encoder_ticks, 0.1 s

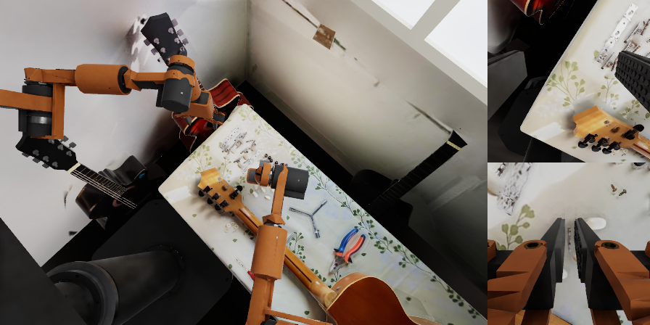R joints 141 -99 -137 -34 31 71 -3, 482 -52 20, 12 8 -99, 59 -80 1, 9. L joints -113 -92 141 -82 -17 98 -85, 464 181 122, 0 0 -100, 56 -83 0, 72. Camera 318 -137 979, 17 17 -97, 70 -71 0
3649,920,491,1657,2396,2858,2009,9,762,1006,3654,1119,1858,3159,1076,72

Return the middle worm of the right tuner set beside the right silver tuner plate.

3656,913,490,1673,2397,2858,2006,9,761,1006,3653,1124,1857,3160,1077,73
